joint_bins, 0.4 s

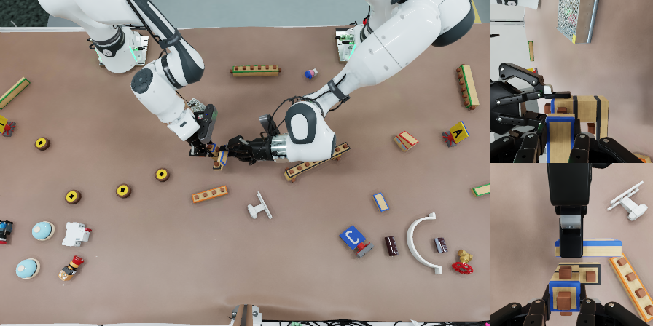R joints 26 19 16 -129 33 168 -71, 466 -103 109, 16 39 -91, 98 -16 10, 32. L joints -6 45 -40 -103 -75 148 -130, 482 -48 134, -12 -90 -42, 17 39 -90, 31. Camera 861 37 1038, -35 -2 -94, -1 100 -2

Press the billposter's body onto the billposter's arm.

127 128 129 128 128 128 128 0 128 128 128 128 128 128 128 1
